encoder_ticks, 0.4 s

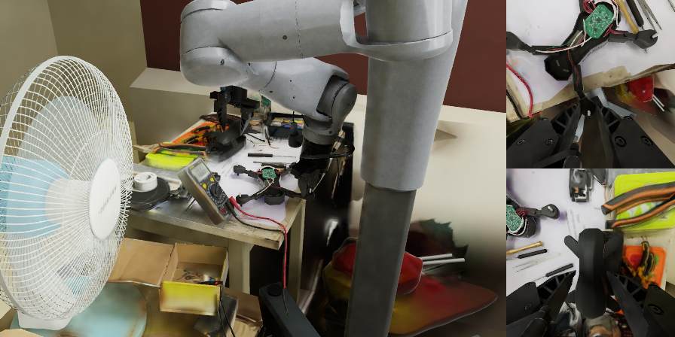R joints -20 -42 -2 -88 11 43 58, 435 -193 76, 7 7 -100, 99 -12 6, 51. L joints 11 -79 38 -122 -145 -14 65, 167 -17 31, 13 -5 -99, -35 -94 0, 24. Camera -40 890 603, 31 -82 -48, -93 -36 0
1822,1573,2025,1051,2176,2535,2707,51,2168,1146,2477,656,396,1883,2789,24

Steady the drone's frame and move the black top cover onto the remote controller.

1845,1519,2014,1179,2190,2473,2779,40,2168,1146,2477,656,396,1883,2789,15
